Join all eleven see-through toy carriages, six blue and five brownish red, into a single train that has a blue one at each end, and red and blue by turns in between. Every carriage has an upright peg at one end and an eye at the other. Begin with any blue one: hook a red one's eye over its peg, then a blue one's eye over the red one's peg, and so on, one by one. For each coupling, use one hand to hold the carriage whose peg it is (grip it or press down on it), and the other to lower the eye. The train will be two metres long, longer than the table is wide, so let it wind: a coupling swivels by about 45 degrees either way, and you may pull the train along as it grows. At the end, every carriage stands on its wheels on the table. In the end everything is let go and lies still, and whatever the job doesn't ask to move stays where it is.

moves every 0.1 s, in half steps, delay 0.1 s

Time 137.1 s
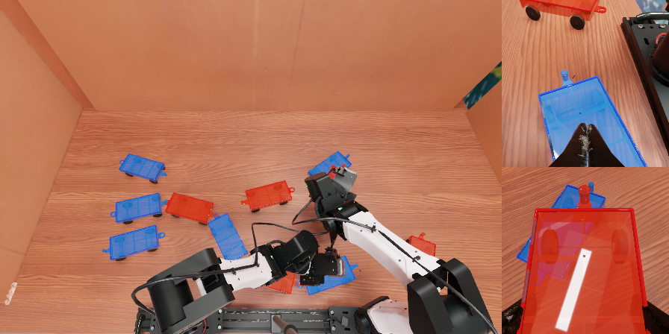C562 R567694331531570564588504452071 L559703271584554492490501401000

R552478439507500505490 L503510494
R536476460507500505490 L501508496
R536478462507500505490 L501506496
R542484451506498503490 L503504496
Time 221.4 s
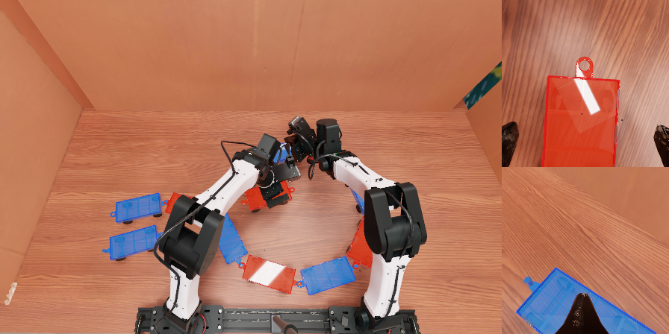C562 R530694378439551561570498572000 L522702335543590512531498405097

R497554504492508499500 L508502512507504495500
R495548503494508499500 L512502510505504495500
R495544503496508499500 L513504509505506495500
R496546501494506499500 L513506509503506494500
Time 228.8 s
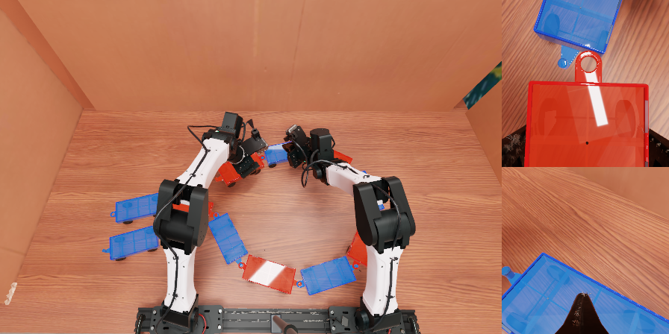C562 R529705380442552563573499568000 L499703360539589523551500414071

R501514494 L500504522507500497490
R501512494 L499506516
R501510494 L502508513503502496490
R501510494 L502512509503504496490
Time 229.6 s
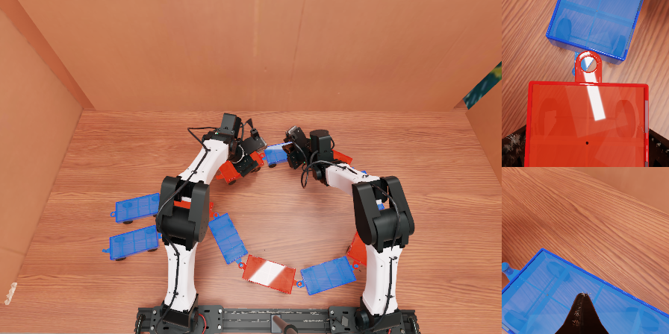C562 R529707379442553562573500568000 L499706364541587527550503414071

R500502498
R500502498
hold
L497506504
R500504498 L495510507
R500506500 L492514511500498500490
R500506500 L493512513502496500490
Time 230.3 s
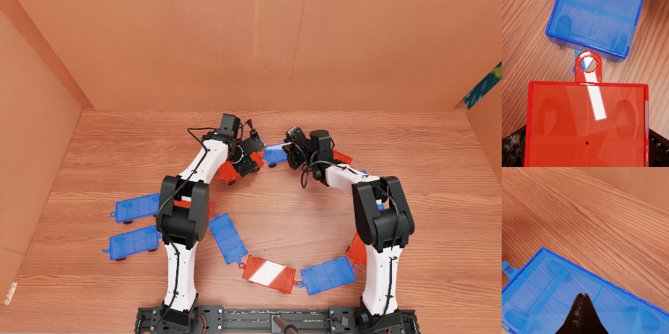C562 R529707379442553562573500568000 L498708364541587526550502414071

R500506500 L493506513
L497502507
L497502504
hold
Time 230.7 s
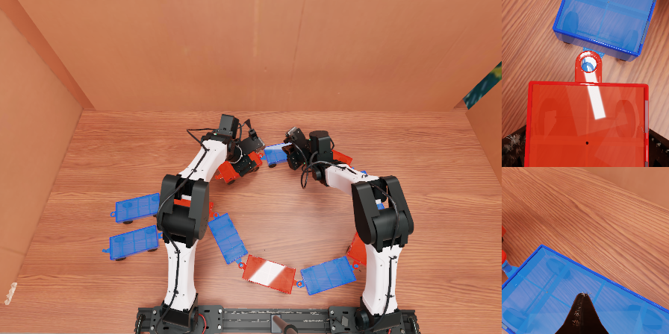C562 R529708379442553562573500568000 L497709365541587527551503414071

hold
hold
L497500504
L497500504
L497500504
L497500504
L497500504
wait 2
L497498504
L497498504
L498498502
L500498502
L500496502
L500496502
L500496502
hold
R503518493494502497500 L498498502
R507536485487502495500 L498498502
R505534485489502496500 L496520497498500502490
R505532487489502496500 L495536495493500503490
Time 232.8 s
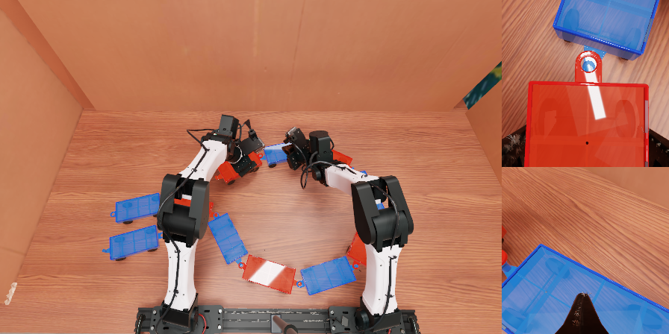C562 R529708379443553562573500568000 L497710366541587527551503414071

R505532485489502496500 L494548491489500504490
R505532485488500498500 L497534493491500502490
R505532485488500498500 L498510502500500500490
R505532485488500498500 L500500502
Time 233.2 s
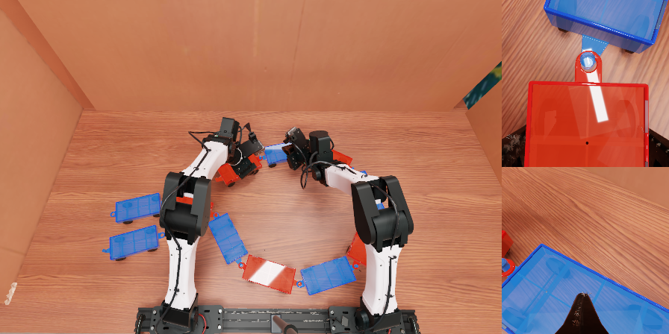C562 R529708379443554562573500568000 L497714365541588525551501414071

R505532487489502496500 L500498500
R505532487489502496500
R505532487489502496500
R504524489490500498500
R502518490494500499500
R501510494
R501508496496500499500
R500502498498500500500
R498498500500500500500
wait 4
R501516492494500499500 L500498498500500500528
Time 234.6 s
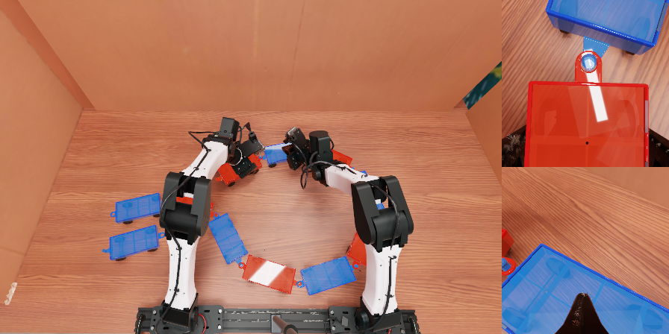C562 R529708379443554562573500568000 L497714366541588525551501414071

R505534485488502498500 L500498500500500500528
R505532485488500498500 L500498500500500500517
R505530487488500498500
R501500492494500499500 L496472501502500500500
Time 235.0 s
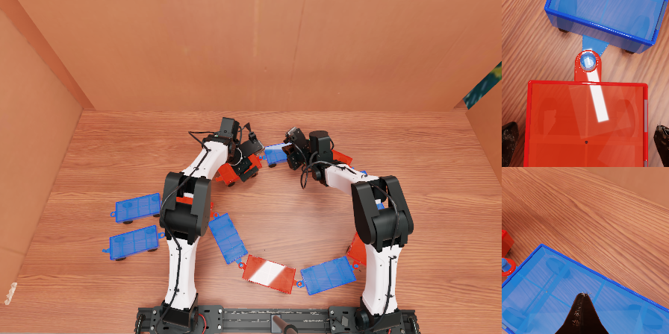C562 R529708379443554562573500568000 L497714365541588525551501414097

R501472496498500500500 L491448502504500501500
R500444500502500500500 L488422510510502500500
R498416502506500501500 L488392522518502499500
R485408501510496502500 L473382511520504502500
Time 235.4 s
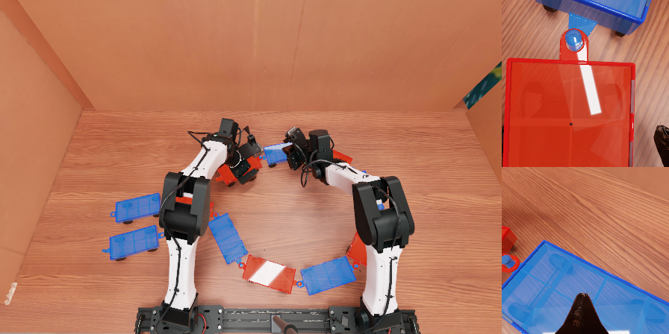C562 R529708378443557559573503568000 L495714362540590519551495414097

R473398505513494505500 L460384494517506505500
R460386507519490506500 L447398480513508509500
R469388512521492506500 L459424488513506507500
R464398509521490506500 L460450484511508508500
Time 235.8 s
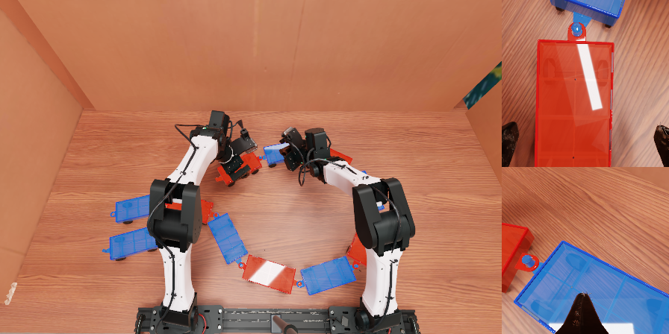C562 R526706375442560555571504570000 L489701358538591519551497414097

R456410504519488508500 L457474469506508509500
R444418495517484507500 L448484453500508510500
R438420492517482507500 L442484450500508512500
R436422492517482507500 L442480454502510511500
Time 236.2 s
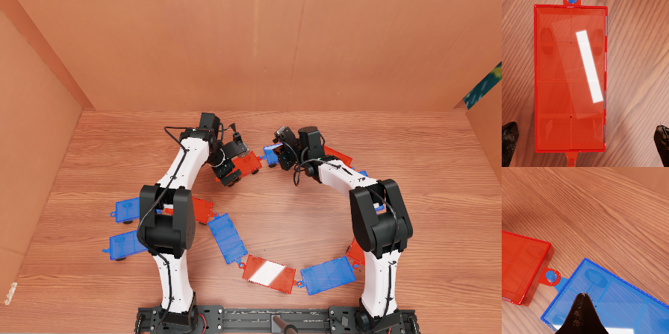C562 R519703373440559553568503573000 L482700352534593516549497413097

R438426492517482507500 L443478457504510511500
R437430490517480507500 L445480455504510511500
R439436488515480507500 L446482453504510513500
R435444488515480507500 L442482450502512513500
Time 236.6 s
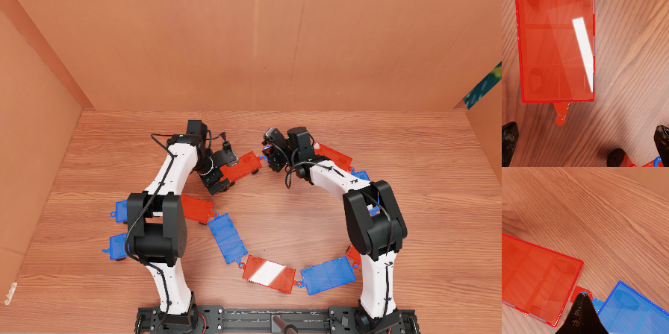C562 R508700370435558549562502579000 L471701342530595511547496412097

R433452487513478509500 L434482449501512515500
R431460487511478508500 L430482448503512515500
R451468493509482506500 L450482464506510511500
R470498498507492505500 L450482464504512511500
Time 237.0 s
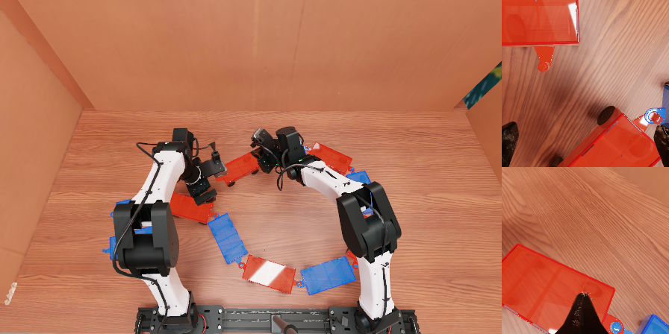C562 R498698367430556545555501584000 L461700333524597507545495411097

R485520505505500505500 L445484457502512513500
R490538508504504503500 L433486446501512515500
R498540502 L448484462504510513500
R502526498 L450484462504512513500
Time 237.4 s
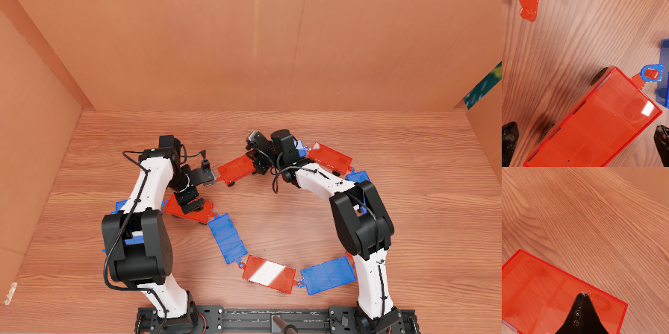C562 R496701368429554546554499584000 L453700327521598505543495410097

R504504501 L445486457502512513500
R503492505 L433486445501512515500
R504492503 L448486462504512513500
R502492502 L449486460502514513500
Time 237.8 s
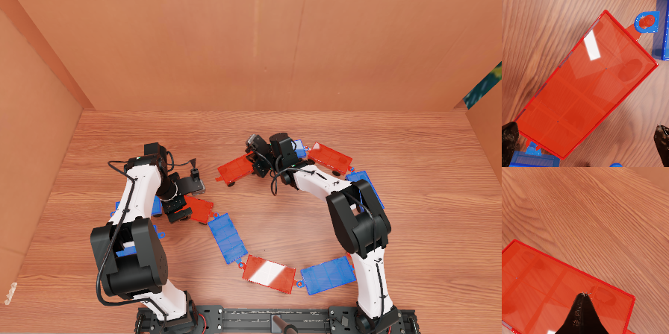C562 R496704367430555546555500583000 L443699319515599503541496409097

R502492502 L443490455499514514500
R504492503 L431490444499512516500
R502492502 L449488460502512513500
R502492502 L449488458501512515500
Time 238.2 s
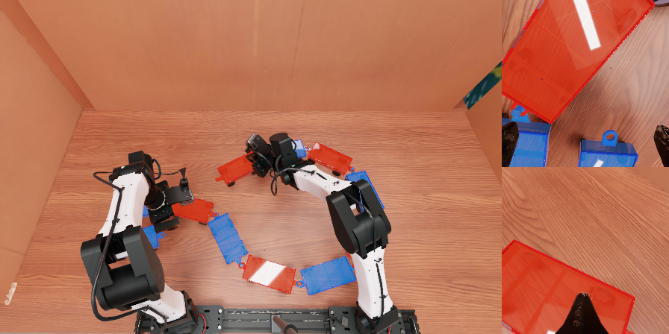C562 R496704367430555546555500583000 L434699311510600500539496408097

R502492502 L446490453499514514500
R502492502 L434490443499512516500
R502492502 L449490458499512514500
R502494500 L451492460499514514500
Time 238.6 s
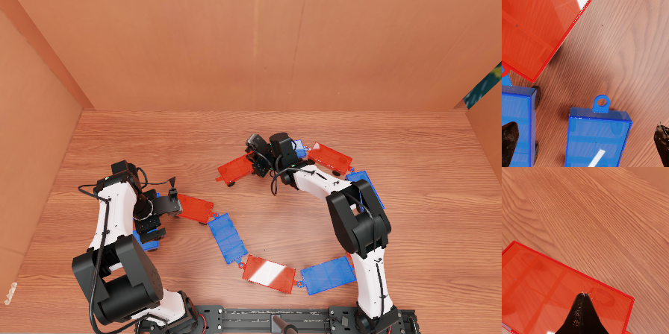C562 R496704367430554547555500583000 L425699303505600498537497407097

R502494500 L453494460498514512500
R502494500 L449494458498512512500
R502494500 L456494465500512512500
R502494500 L463494471500512512500
